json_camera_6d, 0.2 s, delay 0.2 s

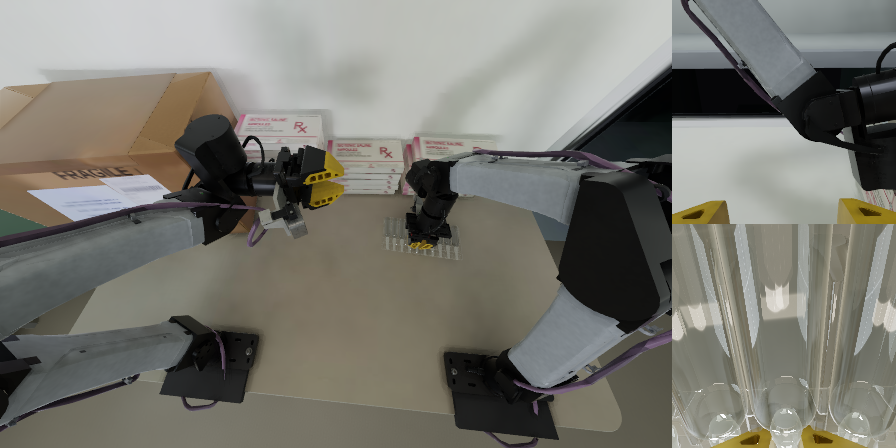R 226 58 568, 1 66 75, 98 13 -12, 8. L 2 -72 342, 100 3 -5, 3 49 87, 39. Camera 555, -4 -47 -88
{"right": {"position": [0.226, 0.058, 0.568], "rotation": [0.176, -0.738, 0.651, 0.984, 0.128, -0.122], "gripper": 0.008}, "left": {"position": [0.002, -0.072, 0.342], "rotation": [-0.051, 0.870, -0.490, 0.031, 0.492, 0.870], "gripper": 0.039}}

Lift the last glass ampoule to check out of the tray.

{"right": {"position": [0.226, 0.058, 0.567], "rotation": [0.175, -0.738, 0.652, 0.984, 0.127, -0.121], "gripper": 0.022}, "left": {"position": [0.002, -0.072, 0.342], "rotation": [-0.051, 0.870, -0.490, 0.031, 0.492, 0.870], "gripper": 0.040}}
